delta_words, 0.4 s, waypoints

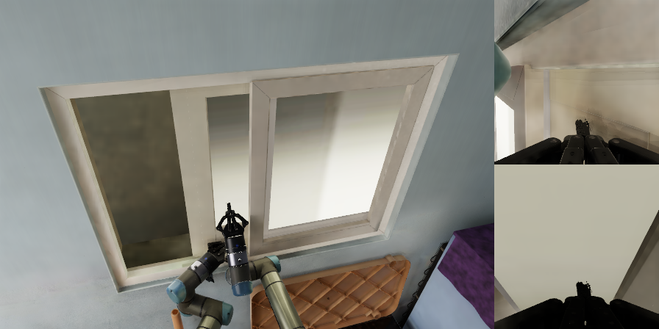R -68 858 921, -18 -67 72, -97 0 -24, 0. L -66 1061 923, 61 0 79, -79 0 61, 0. Camera 1750, 0 58 81, 100 0 0

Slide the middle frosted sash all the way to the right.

R left 5 down 1 away 3 tipaway 0 close 1 L left 5 down 1 away 3
